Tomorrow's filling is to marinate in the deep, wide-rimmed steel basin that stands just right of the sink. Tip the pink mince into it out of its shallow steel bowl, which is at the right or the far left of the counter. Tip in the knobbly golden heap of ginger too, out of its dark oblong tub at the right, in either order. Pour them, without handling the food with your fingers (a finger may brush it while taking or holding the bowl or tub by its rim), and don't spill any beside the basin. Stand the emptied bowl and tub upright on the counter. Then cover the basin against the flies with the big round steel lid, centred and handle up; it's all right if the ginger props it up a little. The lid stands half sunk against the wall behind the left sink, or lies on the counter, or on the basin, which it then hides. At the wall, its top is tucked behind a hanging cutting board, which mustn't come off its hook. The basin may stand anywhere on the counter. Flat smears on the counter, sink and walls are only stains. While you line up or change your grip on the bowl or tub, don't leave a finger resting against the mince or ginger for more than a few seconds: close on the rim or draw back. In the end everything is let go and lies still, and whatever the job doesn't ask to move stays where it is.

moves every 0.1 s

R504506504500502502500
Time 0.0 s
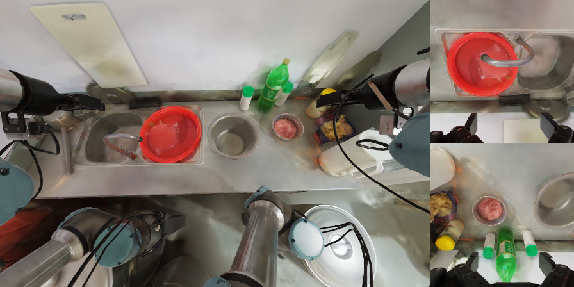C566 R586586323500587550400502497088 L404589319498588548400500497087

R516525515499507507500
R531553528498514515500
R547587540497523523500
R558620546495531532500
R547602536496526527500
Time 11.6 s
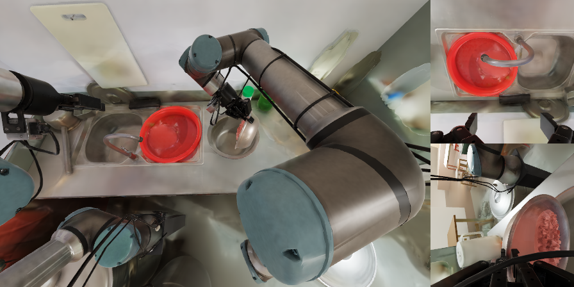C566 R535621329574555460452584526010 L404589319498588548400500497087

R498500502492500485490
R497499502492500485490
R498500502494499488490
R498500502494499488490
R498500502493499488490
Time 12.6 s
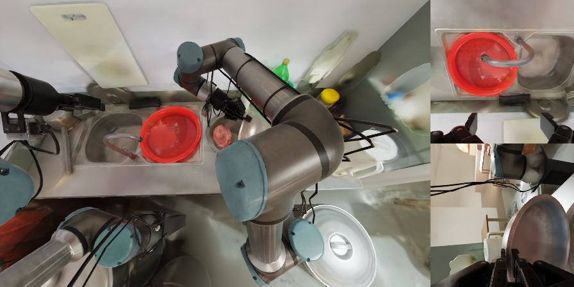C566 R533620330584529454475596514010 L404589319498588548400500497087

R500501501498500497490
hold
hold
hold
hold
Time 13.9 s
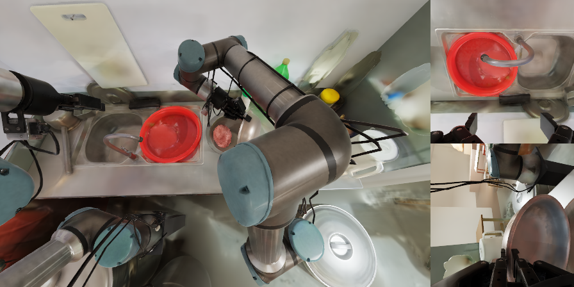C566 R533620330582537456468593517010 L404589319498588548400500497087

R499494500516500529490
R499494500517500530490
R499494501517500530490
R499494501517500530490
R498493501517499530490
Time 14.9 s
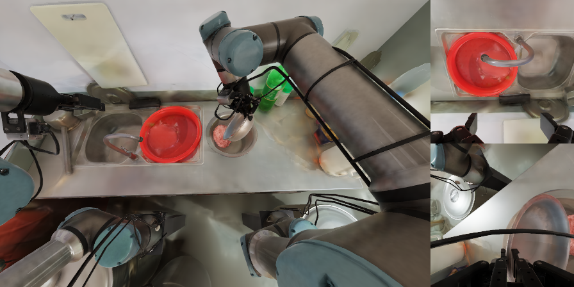C566 R532617331541589478422546542010 L404589319498588548400500497087

R497492502517500531490
R497492502517499530490
R497492502517499530490
R497492502518500530490
R497491502518500530490
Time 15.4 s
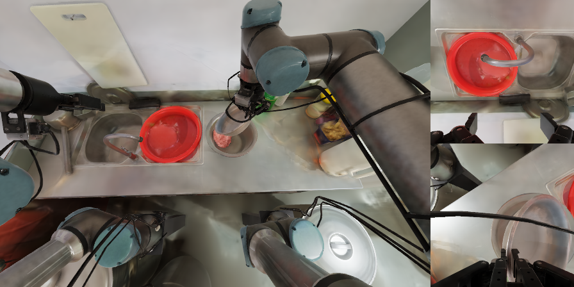C566 R531616331510599494413512547010 L404589319498588548400500497087

R497491502518500530490
R498492502513500523490
R498494501509500516490
R499496501506500509490
R499498500503500504490
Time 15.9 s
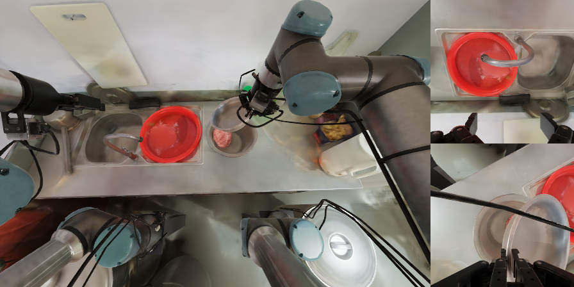C566 R531614331488599506413487547010 L404589319498588548400500497087

hold
hold
R503502503501501501490
R512509510502505502490
R525520520504511504490
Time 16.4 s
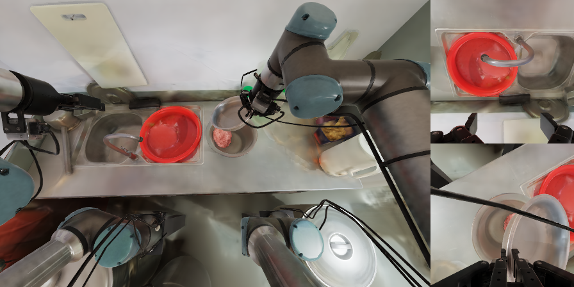C566 R532614332486599508414484548010 L404589319498588548400500497087

R543533530506519506490
R561546538508527508490
R579556541510533509490
R595564539512538510490
R607568533514542511490
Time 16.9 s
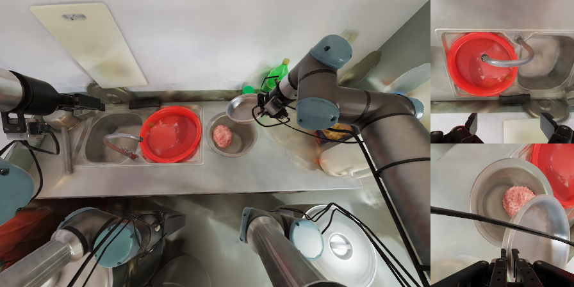C566 R550628344482596521432472568010 L404589319498588548400500497087

R586553522511533508490
R590553513513534508490
R591552503514535508490
R596554494515537508490
R596552485516538507490
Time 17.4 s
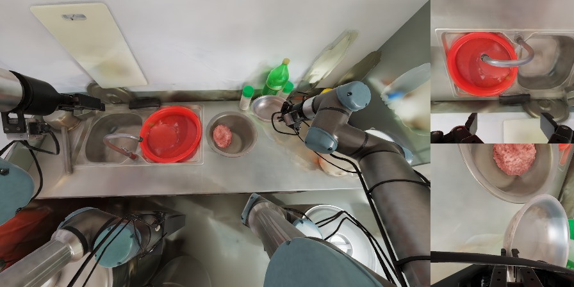C566 R579645348485590541464456583010 L404589319498588548400500497087

R589546478515536506490
R576539475514532505490
R560530475512527504490
R543521480509520503490
R527513486506513502490
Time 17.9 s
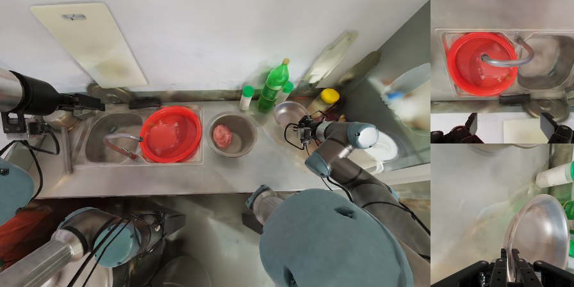C566 R601656341496583556493444582010 L404589319498588548400500497087

R515508492503507501490
R507504496501504501490
R503502498
R501501499
R501501500
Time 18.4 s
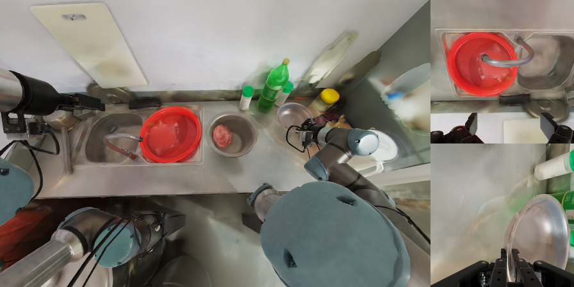C566 R603657340498581558498442581010 L404589319498588548400500497087

hold
hold
R501506501
R503519502
R504536504
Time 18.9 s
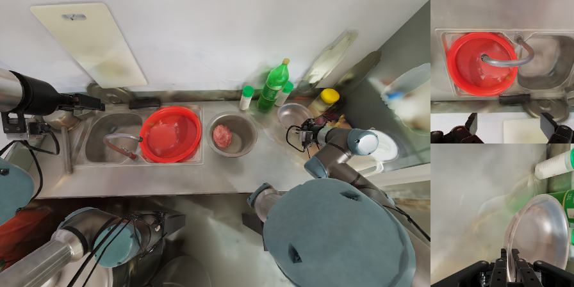C566 R604659340498582558498442582010 L404589319498588548400500497087

R502552503
R500562501
R497562498
R496551497
R496535497
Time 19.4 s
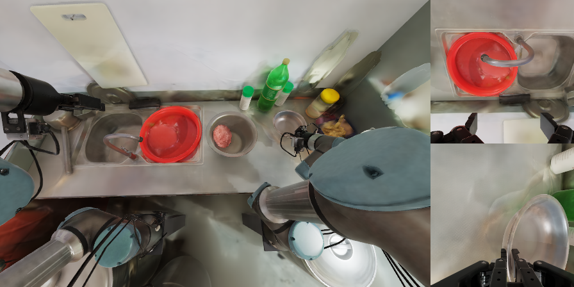C566 R604675341498582558498442582010 L404589319498588548400500497087

R497521497
R498511498
R498505499
R499502499
hold
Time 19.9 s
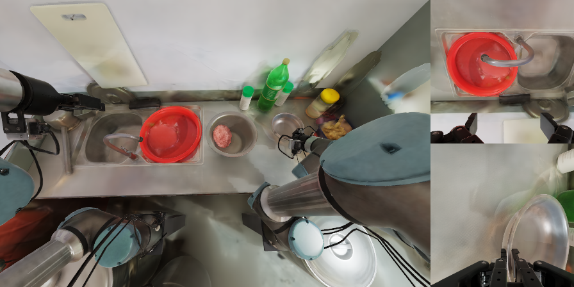C566 R604679340498582558498442582010 L404589319498588548400500497087

hold
R500506500
R500512500
R500513501
R500513501
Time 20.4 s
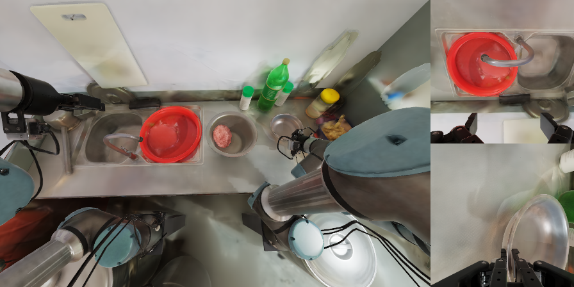C566 R604682340498582558498442582010 L404589319498588548400500497087

R500511500
R499509500
R499508500
R500505500500500500526
R500503501500500500526
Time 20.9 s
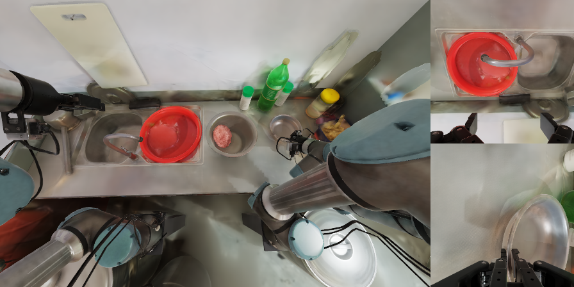C566 R604684340498581558498442581010 L404589319498588548400500497087

R500502500500500500526
R500501500500500500526
R500493495500500500516
R500486489
R500471483
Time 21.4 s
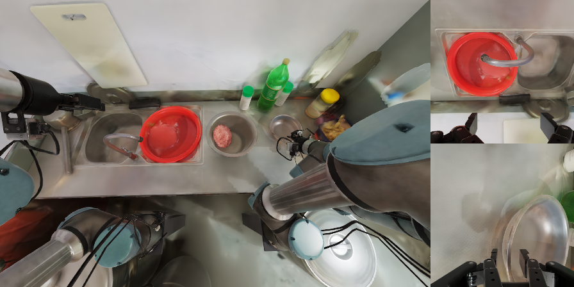C566 R604683339498581558498442581036 L404589319498588548400500497087

R500458479
R500460481
R500466485
R499478490
R499487494
